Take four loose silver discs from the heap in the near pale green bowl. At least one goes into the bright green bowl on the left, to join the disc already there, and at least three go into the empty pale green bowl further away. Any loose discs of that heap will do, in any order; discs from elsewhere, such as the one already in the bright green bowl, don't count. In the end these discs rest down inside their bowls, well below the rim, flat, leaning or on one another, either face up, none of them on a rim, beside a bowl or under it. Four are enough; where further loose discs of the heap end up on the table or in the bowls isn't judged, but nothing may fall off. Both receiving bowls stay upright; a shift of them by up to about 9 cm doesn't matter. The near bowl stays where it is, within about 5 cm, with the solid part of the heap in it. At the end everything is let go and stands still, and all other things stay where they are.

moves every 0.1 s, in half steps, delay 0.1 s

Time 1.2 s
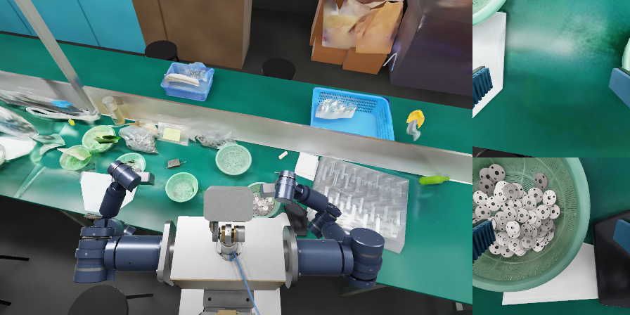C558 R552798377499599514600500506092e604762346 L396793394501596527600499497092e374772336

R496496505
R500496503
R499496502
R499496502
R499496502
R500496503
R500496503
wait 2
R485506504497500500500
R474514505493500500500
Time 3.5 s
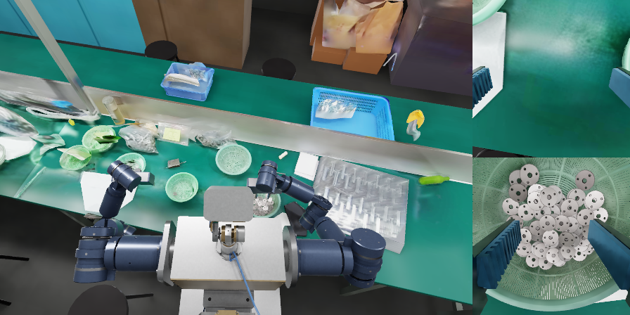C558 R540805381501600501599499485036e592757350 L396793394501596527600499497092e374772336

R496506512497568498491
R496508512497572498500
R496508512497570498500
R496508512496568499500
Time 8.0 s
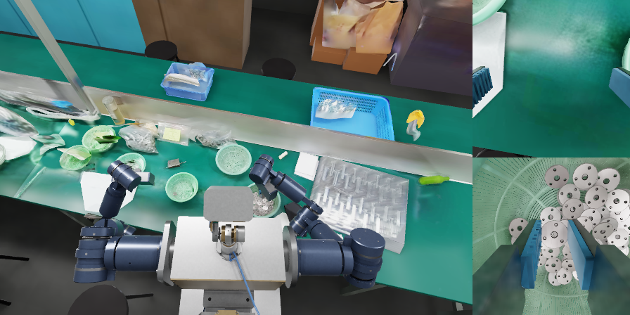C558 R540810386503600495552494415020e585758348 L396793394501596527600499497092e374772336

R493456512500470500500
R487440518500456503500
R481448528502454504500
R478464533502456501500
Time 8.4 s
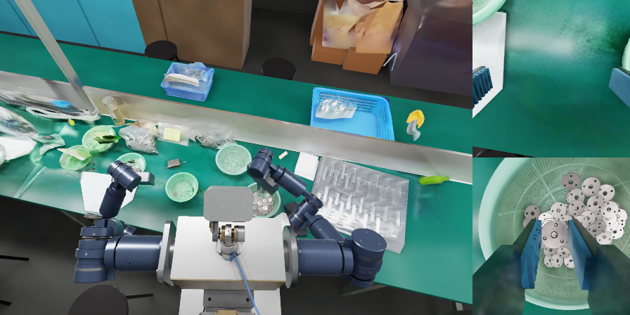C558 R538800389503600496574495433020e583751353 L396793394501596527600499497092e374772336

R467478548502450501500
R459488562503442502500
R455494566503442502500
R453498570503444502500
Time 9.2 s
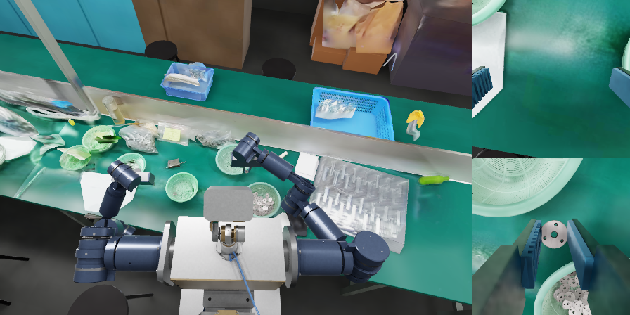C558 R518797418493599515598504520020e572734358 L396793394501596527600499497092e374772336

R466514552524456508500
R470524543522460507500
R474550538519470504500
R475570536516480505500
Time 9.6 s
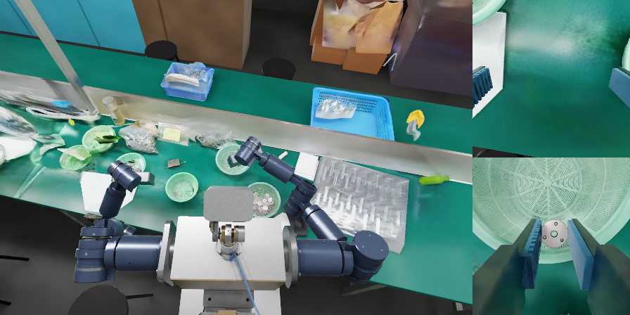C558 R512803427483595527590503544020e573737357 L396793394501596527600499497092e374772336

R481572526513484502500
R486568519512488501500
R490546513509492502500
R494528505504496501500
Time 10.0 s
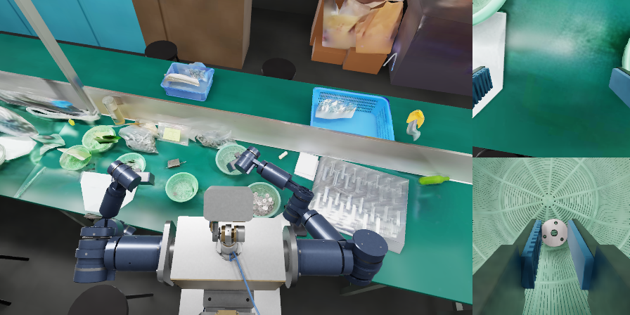C558 R509817432479592534585500553020e571742354 L396793394501596527600499497092e374772336

R498514503
Re506496505
Re508496506
hold
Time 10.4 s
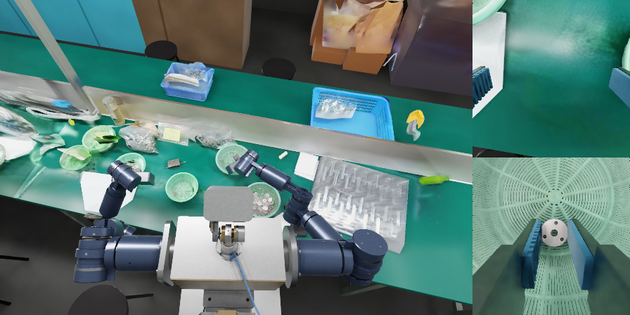C558 R509819431479592533584500554020e571743353 L396793394501596527600499497092e374772336

hold
hold
R500498500499500502508
R500498500500500500508
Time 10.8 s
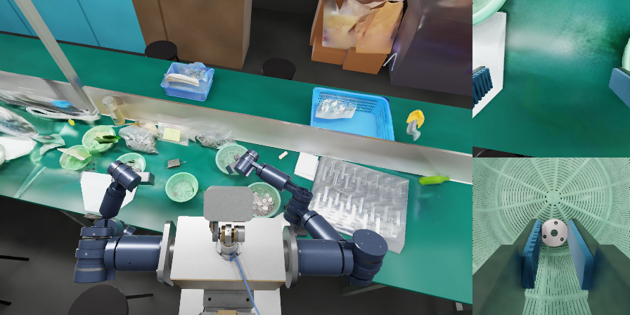C558 R509819431479592533585500553025e571743353 L396793394501596527600499497092e374772336

hold
hold
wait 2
R504484495
R506470489497498500500
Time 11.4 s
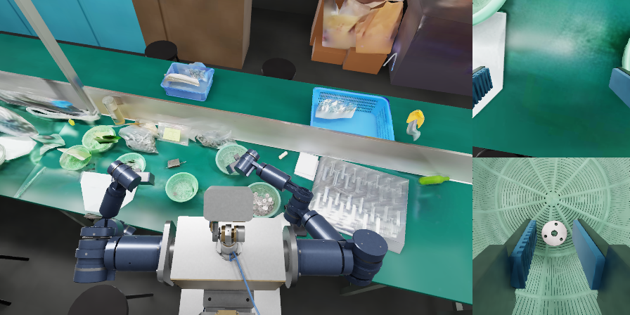C558 R508817431479592533584500554028e573742354 L396793394501596527600499497092e374772336

R515440476495498496500
R521412466495500496500
R533420440490498493500
R550440420482496487500
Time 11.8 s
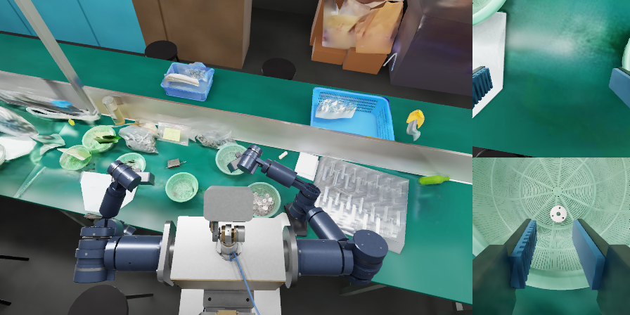C558 R513802422482594528584500555028e580741358 L396793394501596527600499497092e374772336

R558470406479496484500
R558494399476496485500
R561504396476496485500
R560504397478496483500e510540483
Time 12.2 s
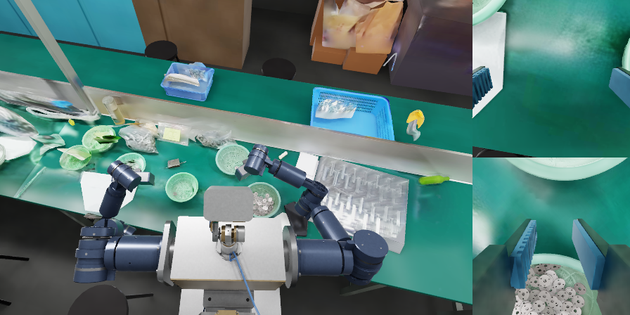C558 R528798398494599509582500557028e587745357 L396793394501596527600499497092e374772336

R552526411481496486500e502548474
R540550427483498490500
R522564457489498494500
R509576482
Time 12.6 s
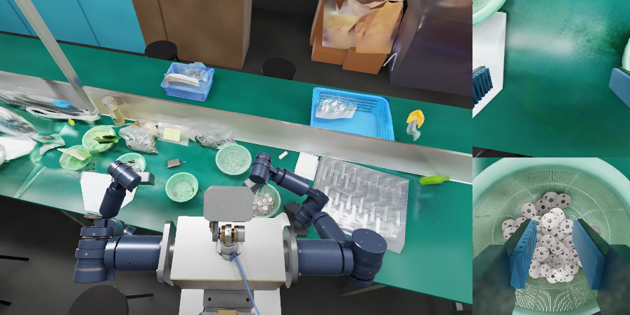C558 R534806385500600499581500559028e589752354 L396793394501596527600499497092e374772336

R503558492
R502536497
R500516500
hold
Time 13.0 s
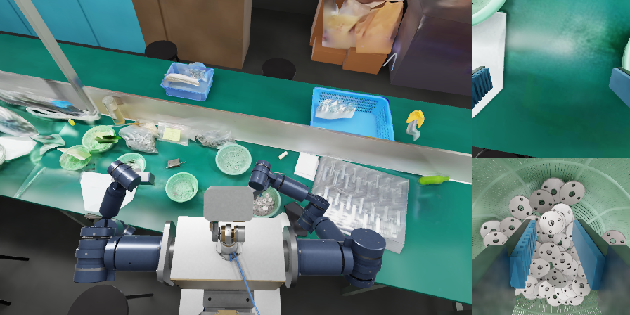C558 R535815384500600499581501559028e591756351 L396793394501596527600499497092e374772336

hold
hold
R497500500
R493502502
R496512502
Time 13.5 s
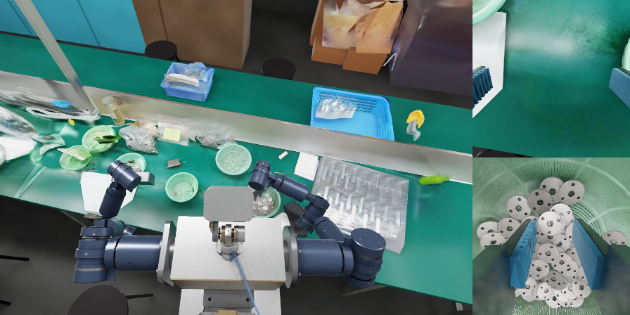C558 R535816384500600498581501559028e591756350 L396793394501596527600499497092e374772336

R498518499
R500516500
R500512500
R500508500
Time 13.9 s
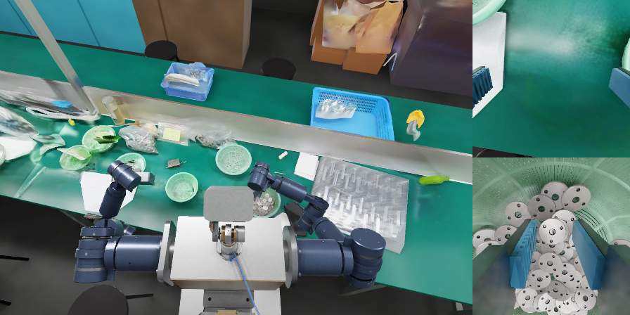C558 R534819385500600499581501559028e590757350 L396793394501596527600499497092e374772336

R500506500
hold
hold
hold
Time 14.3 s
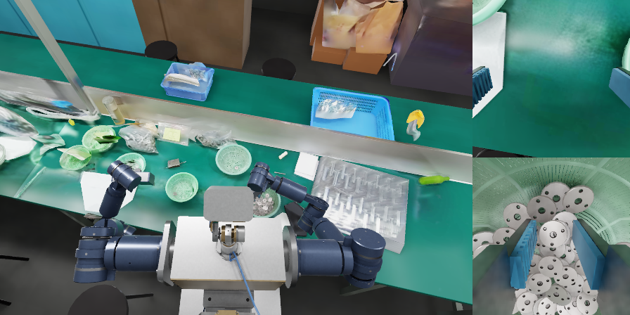C558 R534819385500600499581500559024e590757350 L396793394501596527600499497092e374772336

hold
hold
R500502500
R500502500500500500491
R500502500500500500491
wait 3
R500498500
R498496499
R500480500
R500466500
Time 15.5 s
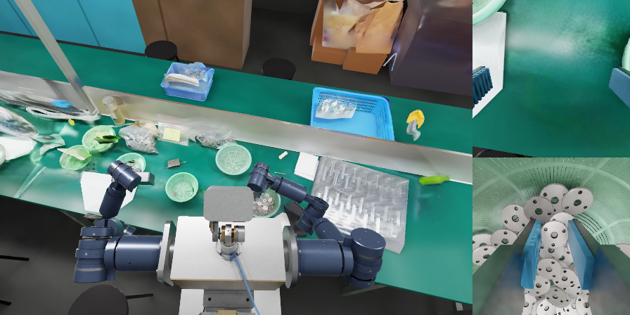C558 R534819384501600499581500559020e590757350 L396793394501596527600499497092e374772336

R500462500
R500460500
R499476502
R499494502
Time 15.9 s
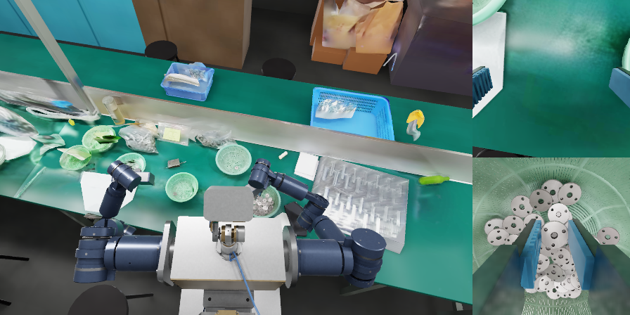C558 R534812385501600499581500559020e590755352 L396793394501596527600499497092e374772336

hold
hold
R499486502
R499472504
R494450518500502500500
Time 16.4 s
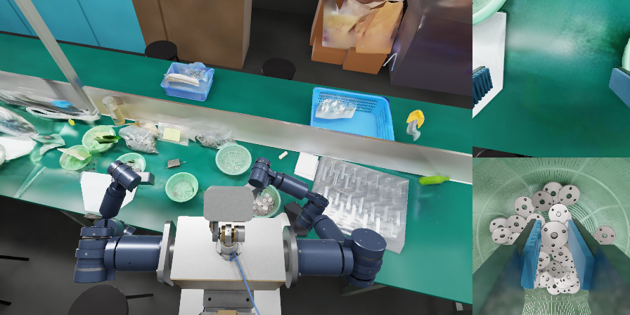C558 R534809385501600499581500559020e589752353 L396793394501596527600499497092e374772336

R487430528500504500500
R476446552504504501500
R468466573506504502500e454448518
R460482587503504502500e440438513
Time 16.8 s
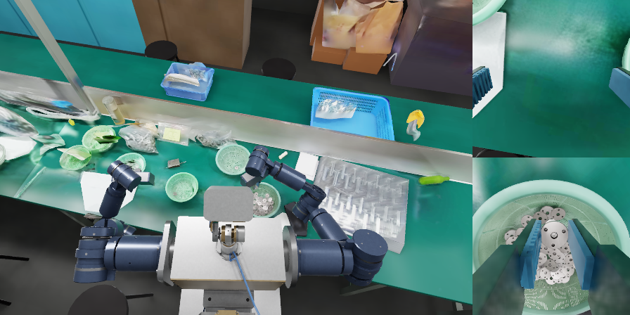C558 R530798396500600500583500556020e582742357 L396793394501596527600499497092e374772336

R455494596503504502500
R453496600517504510500
R452494601530504520500
R457510598535504524500
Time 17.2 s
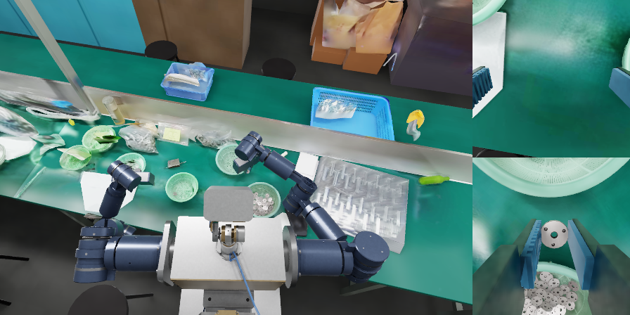C558 R519796418491599513584500554020e573734359 L396793394501596527600499497092e374772336

R460524593536506522500
R470552570527502518500
R478576553519498512500
R485576536514498508500
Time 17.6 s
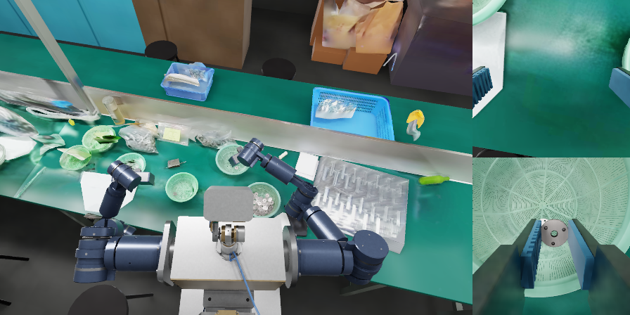C558 R513807435479592534585500552020e575740356 L396793394501596527600499497092e374772336

R492568521511498506500
R494546511506498505500e504510495
R498528506e506500502
R499514504
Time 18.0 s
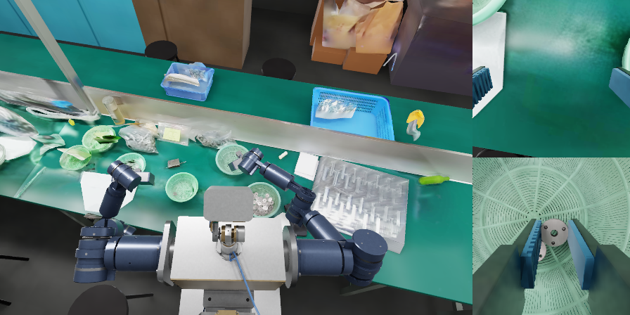C558 R511819438476589538584500554020e574744354 L396793394501596527600499497092e374772336

hold
hold
hold
hold
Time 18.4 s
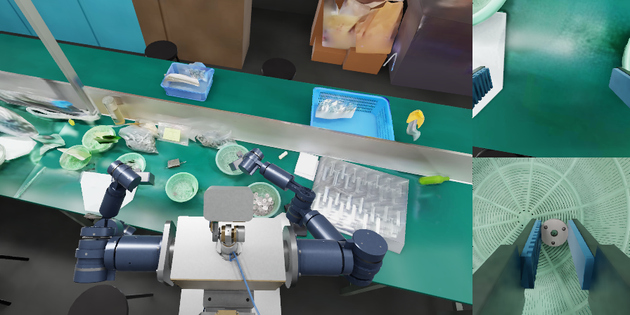C558 R511819438476589538584500554020e574744354 L396793394501596527600499497092e374772336

R500498500502500501507
R500498500502500501507
hold
hold
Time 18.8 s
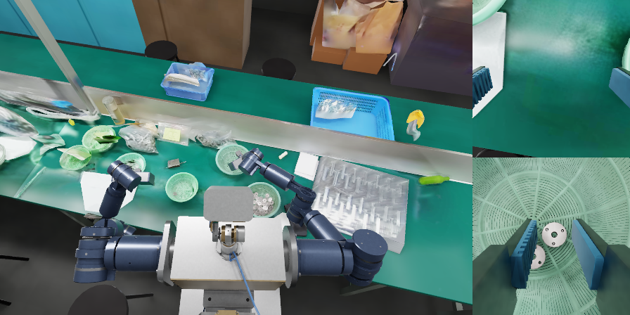C558 R510817438474588539584501554027e575744354 L396793394501596527600499497092e374772336

hold
hold
R502486497498504499500
R504472491498506499500
R511442476496510499500
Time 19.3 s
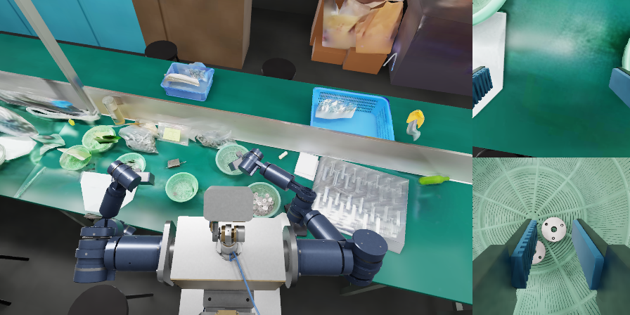C558 R510815436476589539585501552027e577743355 L396793394501596527600499497092e374772336

R518414466491516498500
R523424452491518496500
R528444443492522497500
R532466434482538497500
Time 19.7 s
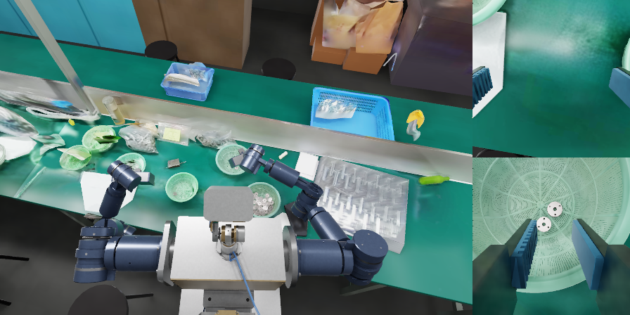C558 R515799426483592536592502538027e581742357 L396793394501596527600499497092e374772336

R535484426474554495500
R538496409473558492500e469518482
R544500398473558492500e475532476
R543504392474558495500
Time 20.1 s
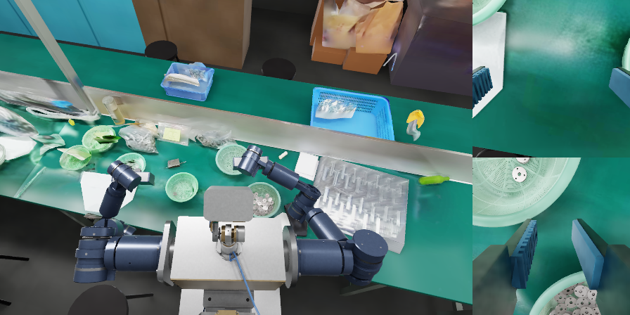C558 R526798405502598518599501487027e578745355 L396793394501596527600499497092e374772336

R544504391474556495500
R539508404472556494500
R534512421474556495500
R527526438484534495500
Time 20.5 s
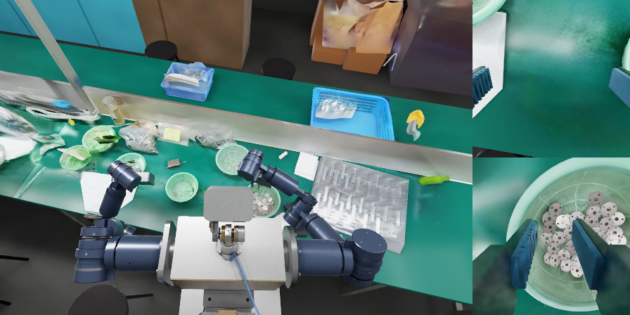C558 R534799387508600498586492450027e578751351 L396793394501596527600499497092e374772336

R522542451491514498500
R516560469497506500500e532538481
R513574482e535532484
R510556490
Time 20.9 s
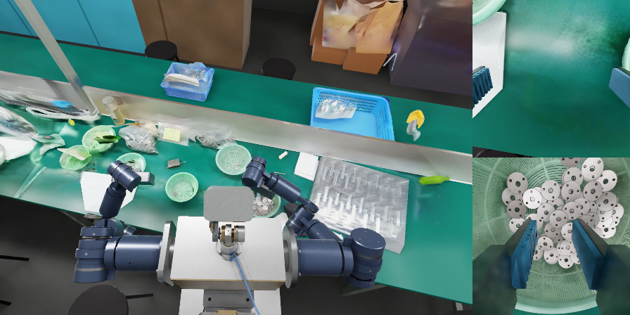C558 R537811380509599494583489445027e580758347 L396793394501596527600499497092e374772336

R504532495
R501514498
hold
hold
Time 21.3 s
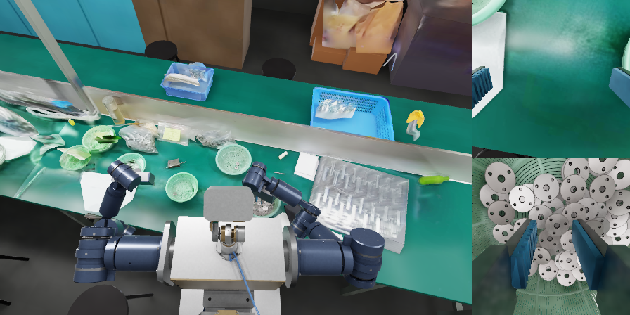C558 R537815379509599494583489446027e583761345 L396793394501596527600499497092e374772336

hold
R504510501
R508520499
R505518496
R501512498
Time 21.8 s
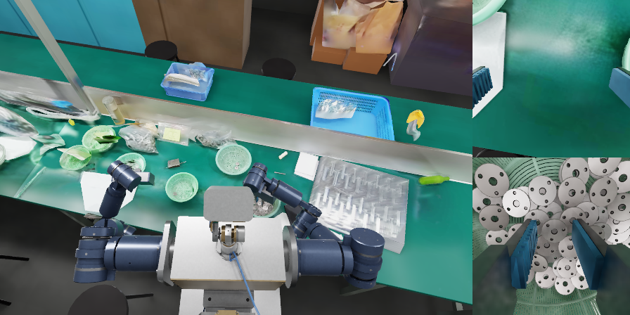C558 R538818378509599494583489445027e584762344 L396793394501596527600499497092e374772336

R500508500
R500506500
hold
hold
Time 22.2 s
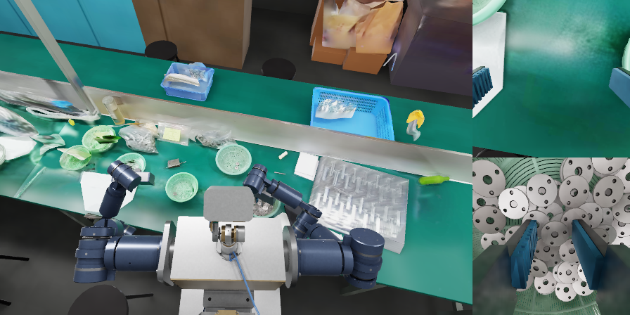C558 R538819378508599494583490446027e584762344 L396793394501596527600499497092e374772336

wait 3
R500502500
R500502500500500500491
R501502498500500500491
hold
hold
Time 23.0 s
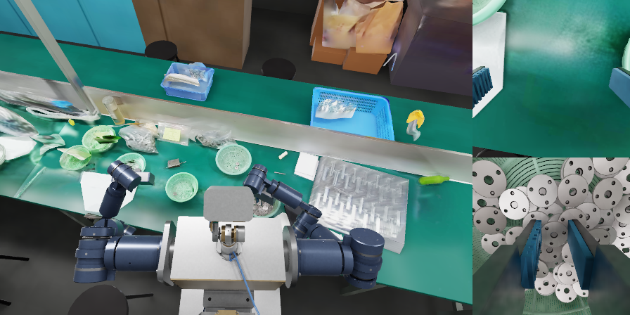C558 R538819379508599494583490446020e584762344 L396793394501596527600499497092e374772336

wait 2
R500498500
R500496500
R500482500
R500468500
R500460500
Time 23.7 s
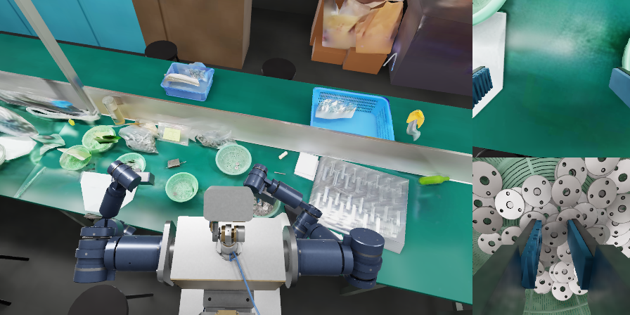C558 R539817378509599494583489445019e584762344 L396793394501596527600499497092e374772336

R500458500
R499476502
R499494502
hold
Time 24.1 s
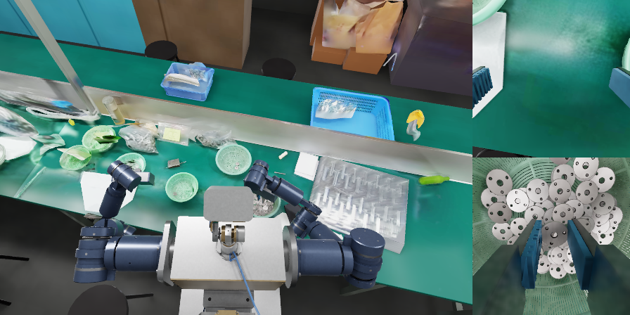C558 R539811379509599494583489445019e583759346 L396793394501596527600499497092e374772336

hold
R497488500500492500500
R494476501499484502500
R486456502499470502500
R476436505500458503500
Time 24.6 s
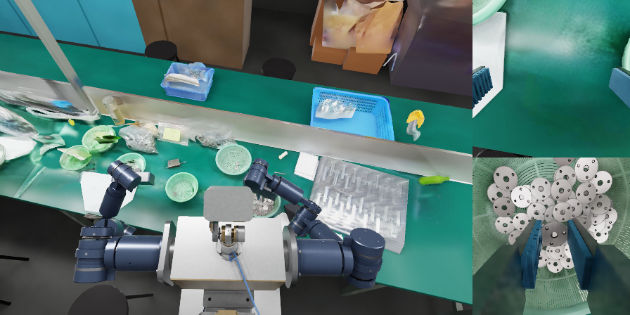C558 R538806379509599494590489457019e582756348 L396793394501596527600499497092e374772336

R456446509502458504500
R439464512502460504500e474450525
R418480516504460505500e457446518
R400492520505462506500
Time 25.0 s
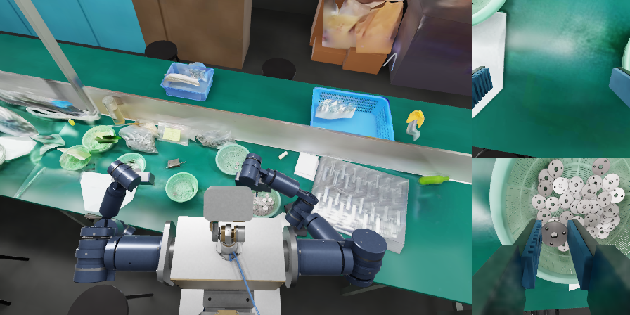C558 R525797381507600498599493488019e574746352 L396793394501596527600499497092e374772336

R393498520505464506500
R391498518507464508500
R391498518516464515500
R390498520525464524500
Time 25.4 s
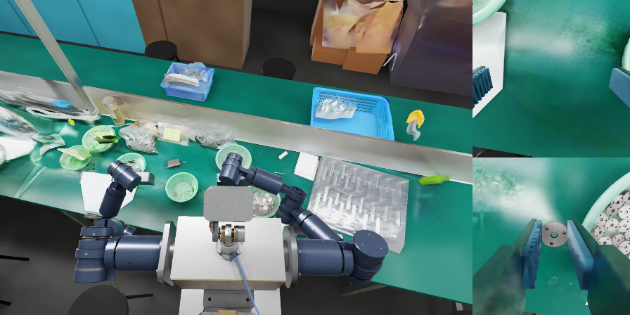C558 R501797386498600507599501517019e562738351 L396793394501596527600499497092e374772336

R390500520526464525500
R393500520525464524500
R393498520529464524500
R391498518534466525500
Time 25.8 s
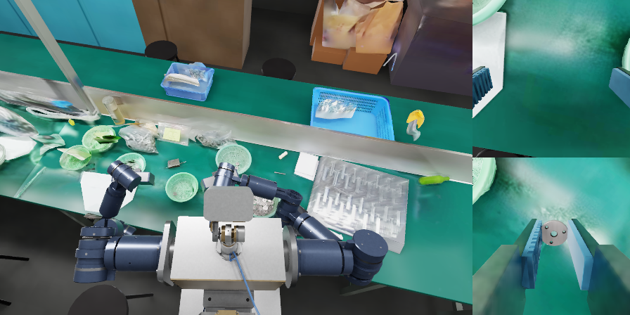C558 R477797391475594524589512545019e559740348 L396793394501596527600499497092e374772336

R391500518537468528500
R393500520540468530500
R410508517538468529500
R425518514536470525500
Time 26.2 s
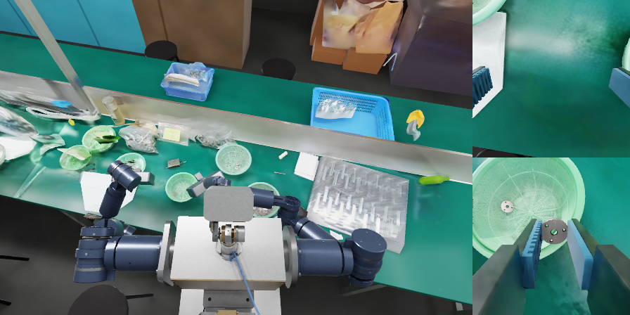C558 R451797395445573541569512572019e558746343 L396793394501596527600499497092e374772336

R437540510526478512500
R441556508516482502500
R455558506513486500500
R468558503510488500500
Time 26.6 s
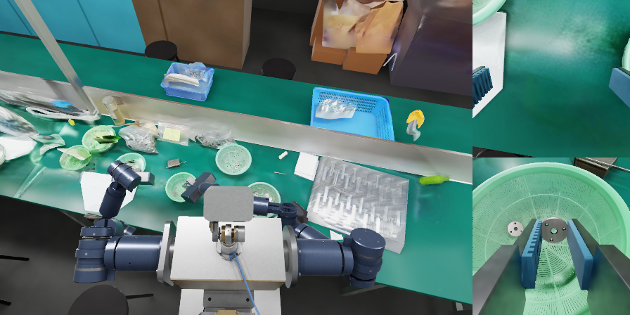C558 R442807398438566543559503580019e555748339 L396793394501596527600499497092e374772336

R480542500508492499500e470468497
R489522502506496499500
R496510502
hold
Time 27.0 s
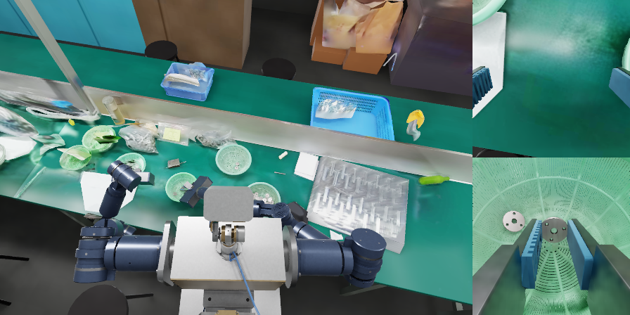C558 R439814398437565542556500583019e550744337 L396793394501596527600499497092e374772336

hold
hold
hold
R500500500500500500508
R500500500500500500508
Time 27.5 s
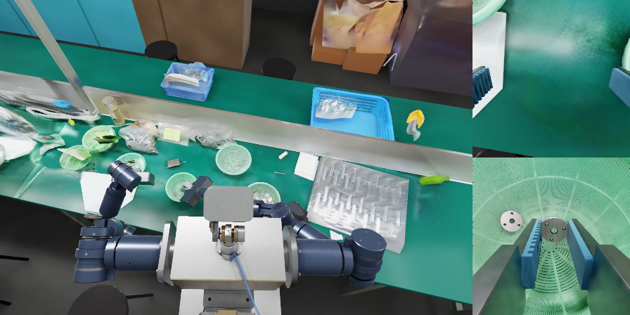C558 R439814398437565542556500583026e549744337 L396793394501596527600499497092e374772336

hold
hold
hold
hold
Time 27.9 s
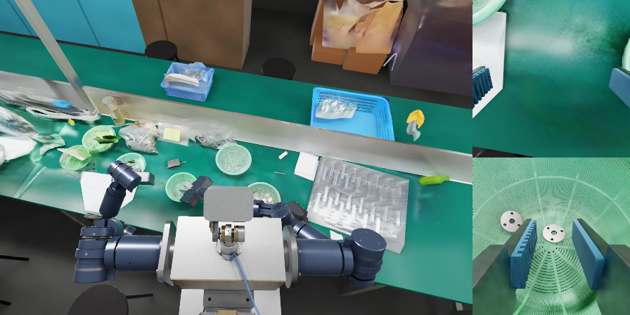C558 R439814398437565542556500583027e551744339 L396793394501596527600499497092e374772336

R504490498
R509478494
R519456492
R527436488
R525436484
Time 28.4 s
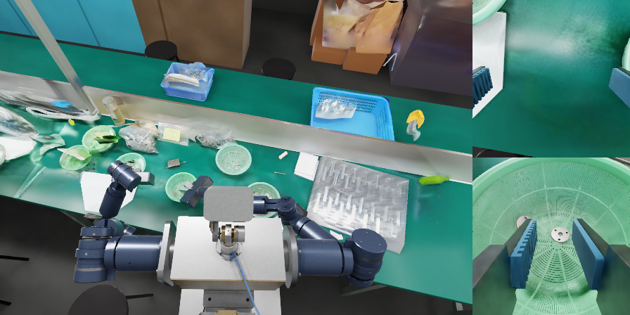C558 R442803394436565542555501583027e558743345 L396793394501596527600499497092e374772336

R524444491
R516462495e521514506
R510478497e510524493
R504494495
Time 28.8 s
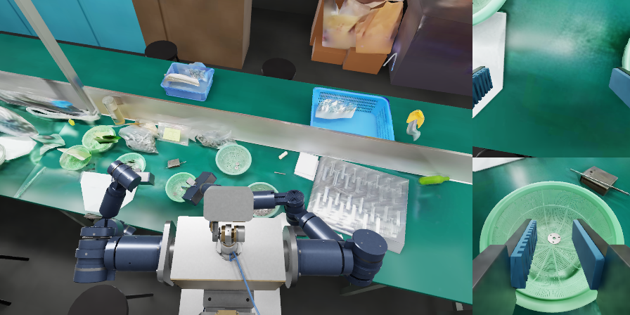C558 R445796393436565542556500583027e564743349 L396793394501596527600499497092e374772336

hold
hold
hold
hold
